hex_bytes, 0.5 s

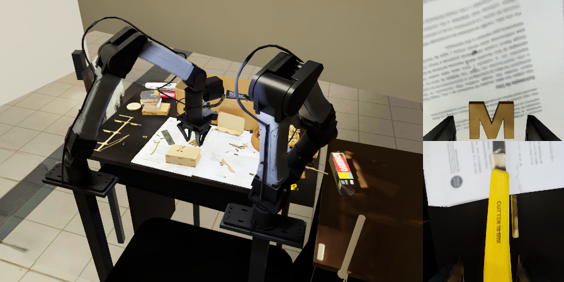R 198 689 787, -37 92 16, 44 3 90, 38. L -59 698 1004, -2 100 -2, 80 0 -59, 50. Camera 712, 0 57 82, 100 0 0

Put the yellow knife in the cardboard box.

7DA7F285F8137FE80A9A17FA7FC80E800800800803
